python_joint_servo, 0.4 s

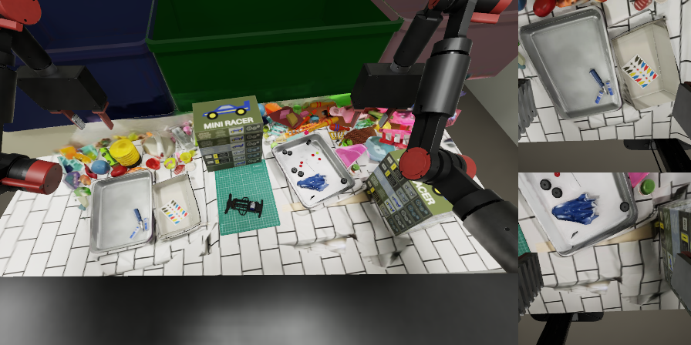R joints 166 -98 -74 -59 -24 131 -13, 549 -302 349, 0 0 -100, 0 -100 0, 70. L joints -144 -77 108 -83 -29 129 -21, 548 440 346, 2 0 -100, 0 -100 0, 70. Torso joints 650. Base. Head 0 58. Camera 109 -1 792, 53 -1 -85, -1 -100 0
right.servo_j([2.892, -1.707, -1.283, -1.021, -0.417, 2.283, -0.225])
right.gripper.move(0.070)
left.servo_j([-2.508, -1.349, 1.890, -1.443, -0.508, 2.254, -0.363])
left.gripper.move(0.070)
torso.move(0.650)
base.move(0.000, 0.000, 0.000)
head.move(0.000, 1.011)

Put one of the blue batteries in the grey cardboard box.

base.move(0.019, -0.002, 0.000)
head.move(0.000, 1.009)
